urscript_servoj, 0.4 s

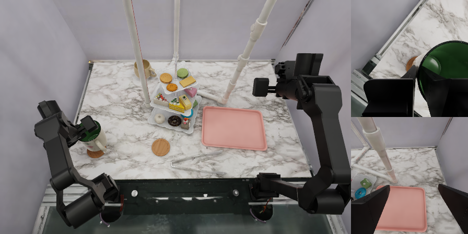R joints -2 71 83 -57 0 0, 328 -321 307, 70 -3 -71, -4 -100 1, 84. L joints 33 65 53 -59 0 -6, 200 438 139, 27 19 -95, 63 -78 3, 4. Camera -106 44 850, 49 -1 -87, -1 -100 0
servoj([-0.0397, 1.2379, 1.4491, -1.0034, 0.0063, -0.0084]) # right
rq_move(5) # right
servoj([0.5835, 1.1409, 0.9295, -1.0269, -0.0061, -0.1053]) # left
rq_move(242) # left

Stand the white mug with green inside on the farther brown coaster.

rq_move(0) # right
servoj([0.7063, 1.0448, 0.8839, -1.0642, -0.0106, -0.1122]) # left
rq_move(255) # left
